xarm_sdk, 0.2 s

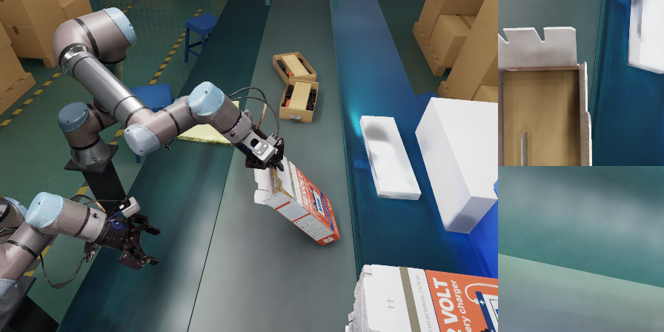R 478 -155 161, 68 21 -71, -29 96 0, 88. L 786 59 302, 62 12 -78, 77 13 63, 3. Camera 789 -594 961, -10 70 -71, 99 14 0
right.set_servo_cartesian([478.2, -155.3, 161.5, 179.7, 45.0, -163.3])
right.set_gripper_position(850)
left.set_servo_cartesian([786.0, 59.5, 301.9, 141.2, -0.5, 100.0])
left.set_gripper_position(29)

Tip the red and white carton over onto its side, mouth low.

right.set_servo_cartesian([478.3, -155.2, 161.5, 179.7, 45.0, -163.3])
right.set_gripper_position(847)
left.set_servo_cartesian([763.9, 54.7, 293.1, 142.3, -0.1, 100.0])
left.set_gripper_position(1)
